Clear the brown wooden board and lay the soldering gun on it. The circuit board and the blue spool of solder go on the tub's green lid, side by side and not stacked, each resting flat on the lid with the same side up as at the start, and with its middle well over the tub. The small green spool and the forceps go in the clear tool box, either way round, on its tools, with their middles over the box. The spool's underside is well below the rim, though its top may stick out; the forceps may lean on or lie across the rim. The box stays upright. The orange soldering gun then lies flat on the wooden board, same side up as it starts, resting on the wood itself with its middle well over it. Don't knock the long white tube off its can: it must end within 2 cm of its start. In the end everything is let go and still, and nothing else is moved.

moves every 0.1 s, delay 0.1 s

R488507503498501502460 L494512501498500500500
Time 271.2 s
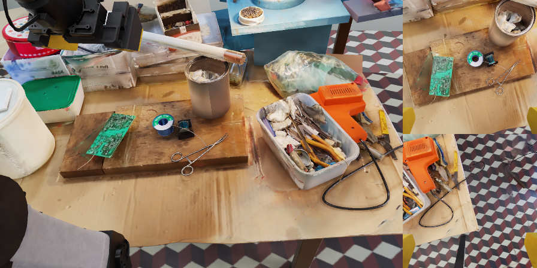C550 R584564326511589544597499478094 L450564356511588546598499478094

R476514506497502503460 L489523503497500501500
R466520508496505505462 L486531505497501501500
R464519509497510505480 L486531506499503501500
R477510505500511503491 L491518503500504500500
R478509505500513503500 L492517502501506500500
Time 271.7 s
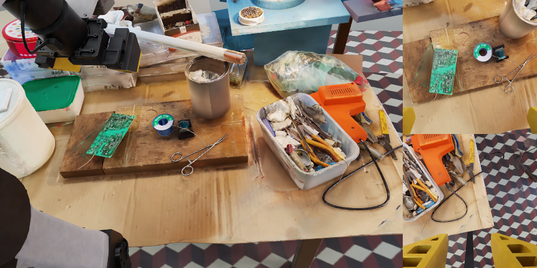C550 R571572329506592538598503478035 L445577357509592538598499480094

R475511506500513503500 L491520505502506500500
R479508504500511502500 L494517503501505500500
R479510505500512503500 L494518503500506500500
R475513508499513503500 L492521506501506500500
R479511506499510503500 L493518505500505499500
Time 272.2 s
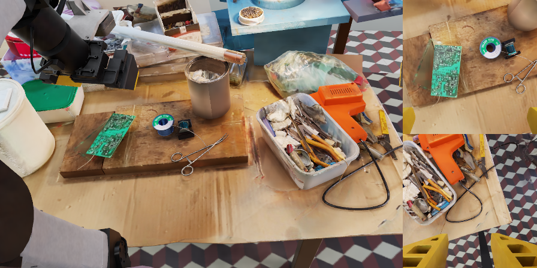C550 R560576331507593536595505470035 L441587359509592537597500477094

R478514508498512503500 L492522504499505499500
R474515510498513503500 L491526508500506499500
R479512508499510502500 L493522505499505499500
R477512509499511503500 L493525505498505499500
R473509512501512503500 L491526508500506500500
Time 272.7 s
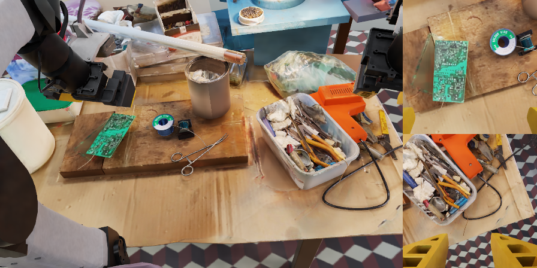C550 R550581334506595532592507462035 L437596360509594534597500474094

R465513515500513504500 L488533508498506500500
R463514515499514505500 L488537506497506499500
R476507512501512504500 L492524505499505499500
R475505513502512504500 L494520507500506499500
R471504515502512504500 L495519512501507500500
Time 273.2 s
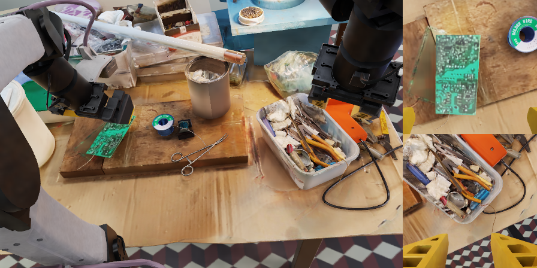C550 R537589337506596527588508453035 L432609362509595530596500471094

R476503513502510503500 L496517509501506499500
R474506514501510503500 L499511503500505499500
R470506515502511504500 L500502502501503499500
R474503514502509503500 L501499504502503499500
R472506513501510503500 L501499504502502498500
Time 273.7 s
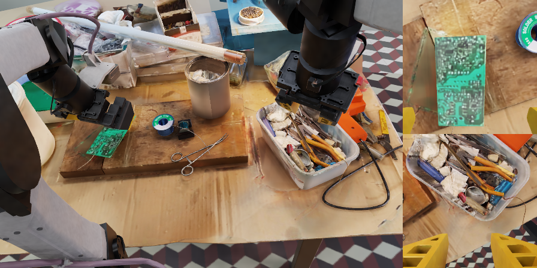C550 R525595340505597522583508446035 L431613364510595529595500468094

R469506515501511504500 L501499504502502498500
R474504513502509503500 L500499503
R471507513501510503500 L500499503
R467507514501511504500 L500499502
R472504513501509504500 L500499502
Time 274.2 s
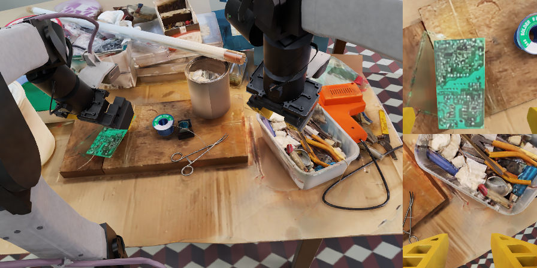C550 R515600343505598520578508438035 L431613364512595530594499466094

R471508511500509504500 L500498502
R466508513500510505500 L499498501
R470505511500508504500 L499498501
R468509509499509504500 L499498501
R465510511499510505500 L500498501
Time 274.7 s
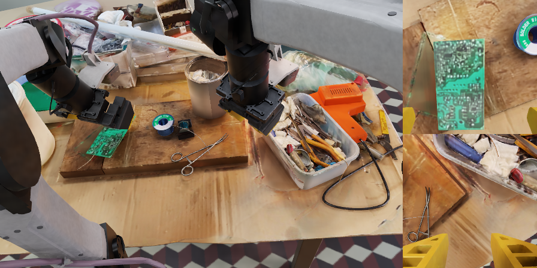C550 R504605347504598517572509432035 L431613364512595530594499466094

R471507509499508504500 L500498501
R469511507498508504500
R466511509498510504500 L500498501
R470507508499508504500
R471510506498508503500 L500499501
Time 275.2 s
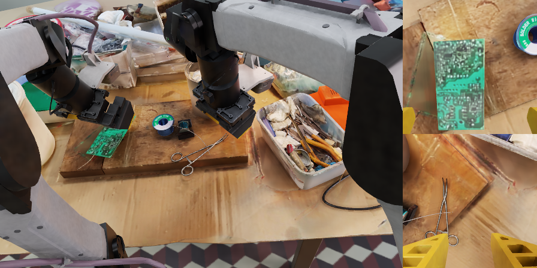C550 R493611351503599514566509426035 L431613364512595530594499466094

R473508506498508503500
R472507508499508504500
R478507505499506503500
R482506504499506503500
R484505505499506502500
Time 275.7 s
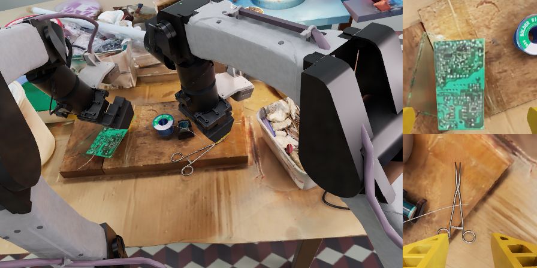C550 R485614352502599511561507421035 L431613364512595530594499466094

R485505505499505502500
R486506504499505502500
R487506503499504502500
R487505503499504502500
R487505502499504501500
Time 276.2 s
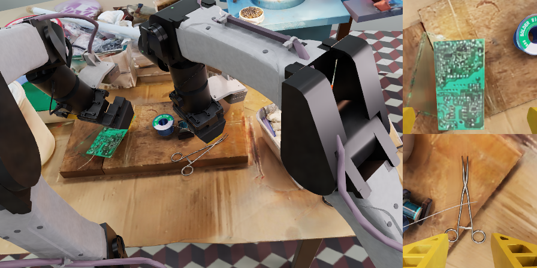C550 R482617354502600509557506418035 L431613364512595530594499466094

R488505502499504501500
R490503501499503501500
R493501500
R494500500
R494500500
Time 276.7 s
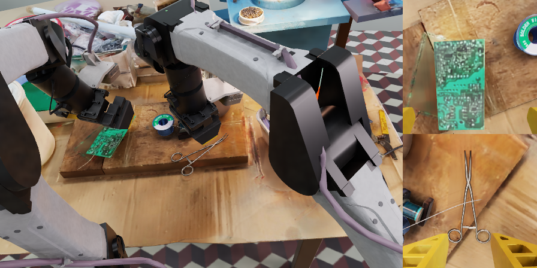C550 R481618355503600508555505417035 L431613364512595530594499466094

R494500500
R495500500
R497501499
hold
hold
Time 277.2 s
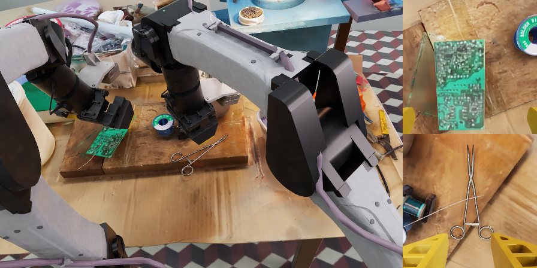C550 R479618355502600508554506416035 L431613364512595530594499466094

hold
R505509505 L495510503
R510517510498501499500 L492521505499498500500
R514529507495501496500 L492531504497499500500
R516537504492500494500 L494539498494499499500
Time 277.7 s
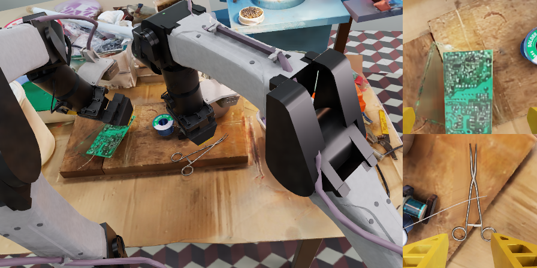C550 R479620355502600507554505416035 L430614369511593535594502467094

R512536501494499495500 L499541492493500498500
R506530500496498497500 L502540488493500498500
R504521498498498498500 L503535486493500499500
R504519498499498499500 L503532485493501499500
R505516499 L502526487494500499500
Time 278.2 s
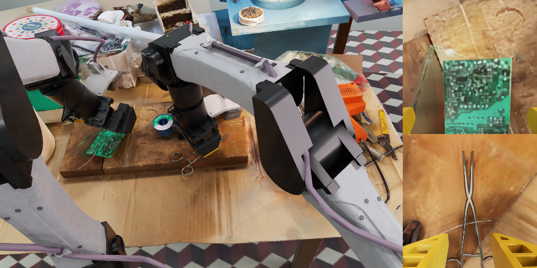C550 R480632356505600503553500415035 L428624371511593534594501467094

R505509500 L502521490495500499500
R505503501 L502517489495500499500
R505503502 L502516488495500499500
R504503502 L502516487495500499500
R504503502 L503516487495500499500
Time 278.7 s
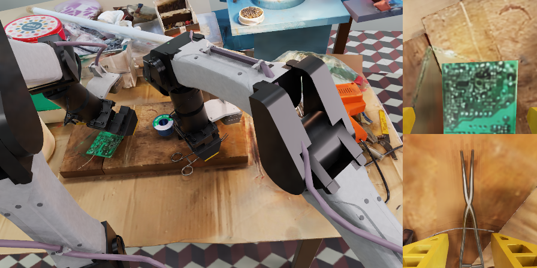C550 R480634356505600502553499415035 L428625372510593535594502467094

R504503502 L503516486494500499500
R504503502 L503516486494500499500
R504503501500498500464 L502512489495500499460
R503503500500499500464 L501508492497501499460
R504503499500499499489 L500503496498501500477
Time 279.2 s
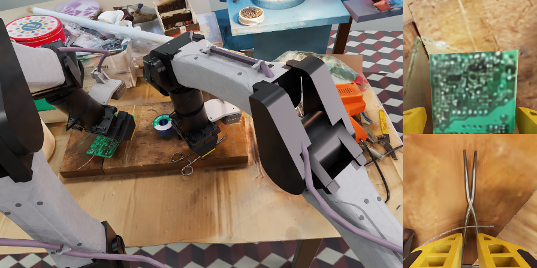C550 R480634357504600504555501416000 L429629369511594532594500467064

R506502496 L500503497499500500488
R505502497 L500502497499500500488
R504502497 L500502497499501500488
R503494499 L499494499
R501485501500501500500 L499485501500500500490
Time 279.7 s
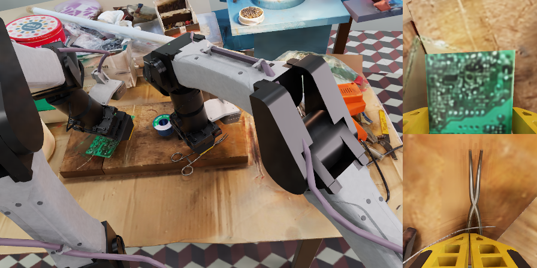C550 R480634356505600503555499417000 L429629369511594532594500467064

R500473503 L499472501
R495461510506501504500 L499460502502500501490
R493466511506501505500 L497462508505500502490
R492477511506501505500 L495466517509500503490
R492484511506501504500 L495471519510501503490
